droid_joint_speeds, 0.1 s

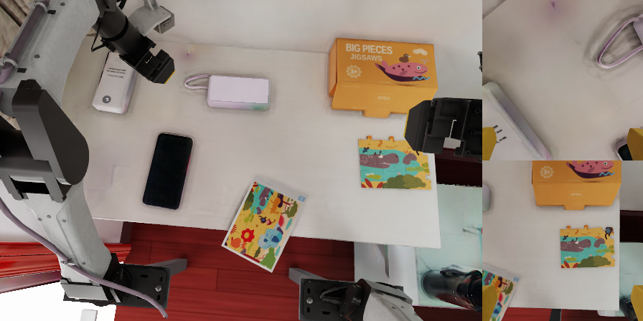R joints -12 76 97 -84 -6 -11, 271 -280 310, 47 1 -88, 2 -100 -1, 94. L joints 1 127 115 -71 9 35, 460 221 103, 11 -15 -98, -57 -82 6, 93. Camera 97 -7 698, 26 2 -97, 8 -100 0

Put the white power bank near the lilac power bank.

[0.00, 0.00, 0.00, 0.00, 0.00, 0.00, 0.00, 0.25, -0.05, -0.06, 0.05, -0.07, -0.38, 0.00]
